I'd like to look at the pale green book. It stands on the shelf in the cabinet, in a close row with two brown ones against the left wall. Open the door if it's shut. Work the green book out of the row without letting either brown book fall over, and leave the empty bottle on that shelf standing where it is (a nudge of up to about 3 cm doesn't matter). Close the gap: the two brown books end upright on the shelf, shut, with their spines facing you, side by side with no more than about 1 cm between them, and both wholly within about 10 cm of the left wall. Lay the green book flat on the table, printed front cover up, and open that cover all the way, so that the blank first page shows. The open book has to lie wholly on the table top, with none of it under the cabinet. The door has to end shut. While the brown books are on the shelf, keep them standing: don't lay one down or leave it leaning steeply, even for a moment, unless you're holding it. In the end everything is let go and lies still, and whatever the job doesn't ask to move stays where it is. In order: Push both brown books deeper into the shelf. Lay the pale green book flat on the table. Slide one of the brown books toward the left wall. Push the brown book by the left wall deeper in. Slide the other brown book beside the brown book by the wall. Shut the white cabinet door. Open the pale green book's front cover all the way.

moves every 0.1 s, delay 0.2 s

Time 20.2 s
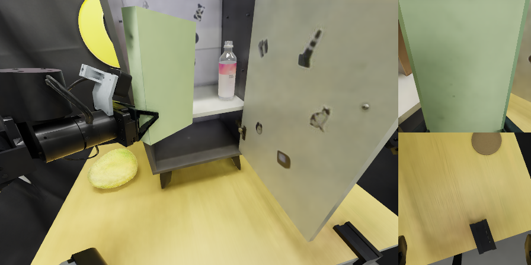C534 R603566326504589546599501490098 L474546337563529572575499434040

L509434487522510486490
L505423492528506485490
L502424497528502485490
L501426501528500486490
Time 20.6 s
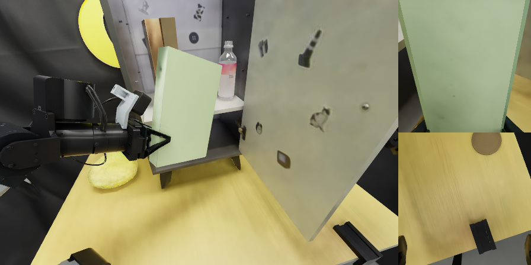C534 R603566326504589546599501490098 L478554333573540556564489424040

L501429503526499487490
L501436505524499488490
L502449508521499490490
L503465509516498492490
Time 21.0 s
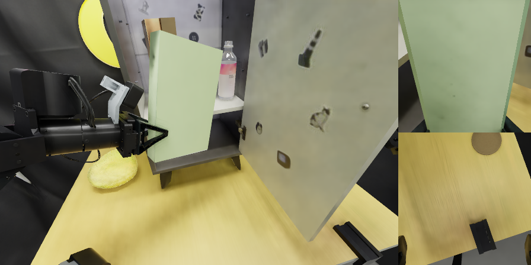C534 R603566326504589546599501490098 L478544331575530558563493422040

L504476509511499494490
L502482509508498495490
L502486508507499496490
L502489507505499497490
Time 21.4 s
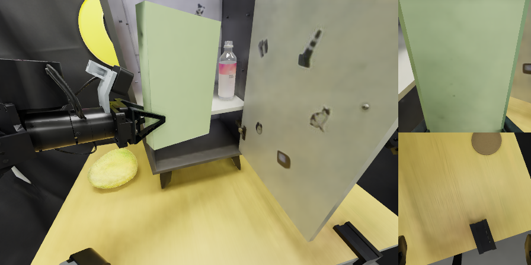C534 R603566326504589546599501490098 L478538332576522561563498422040

L502493505504499498490
L501497503
L500500502
L500503501
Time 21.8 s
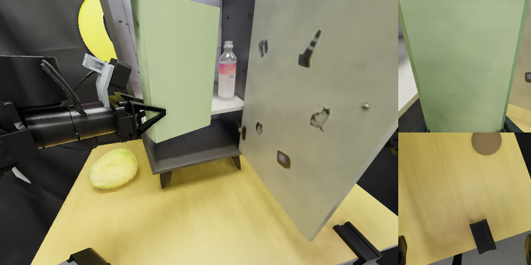C534 R603566326504589546599501490098 L479534334576516563563500423040

L500504500
L500504500
L500503499
L500503499
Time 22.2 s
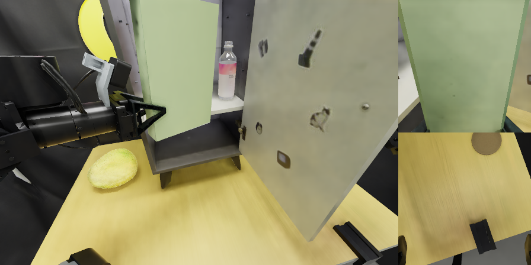C534 R603566326504589546599501490098 L479535334576516563564500423040

L500502499
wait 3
L502514494505504504490
L503527488510508508490
L505538484515512512490
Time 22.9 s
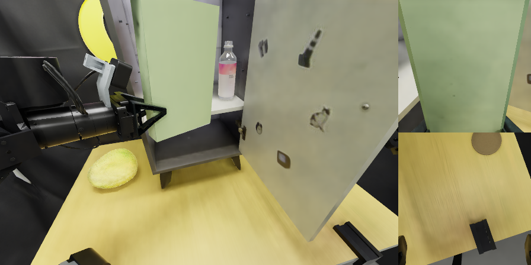C534 R603566326504589546599501490098 L479536334576516563563501423040

L508538482518515514490
L509532484522516513490
L510528485524517512490
L510528487526517511490
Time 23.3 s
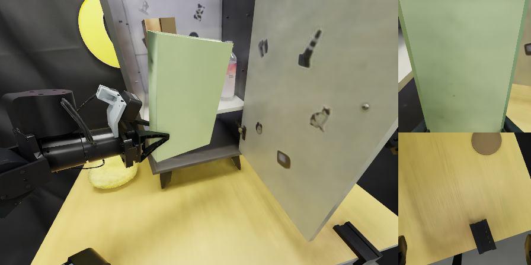C534 R603566326504589546599501490098 L480552329580522556553517417040

L510528489526517511490
L510530492526517511490
L510531494526516511490
L510533495526516510490
